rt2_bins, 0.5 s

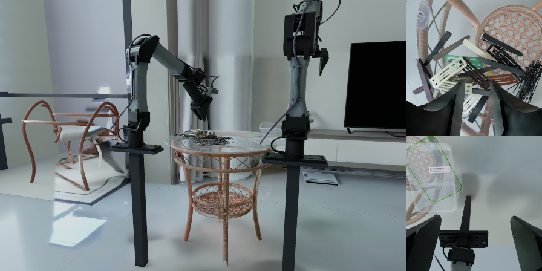R 271 -353 305, 47 -1 -88, 0 -100 2, 87. L 350 130 93, 47 -38 -80, -66 -75 -4, 31. Camera -959 -281 252, 94 29 -18, 30 -95 0

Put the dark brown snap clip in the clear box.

0 128 128 128 128 128 128 0 123 171 120 128 131 154 160
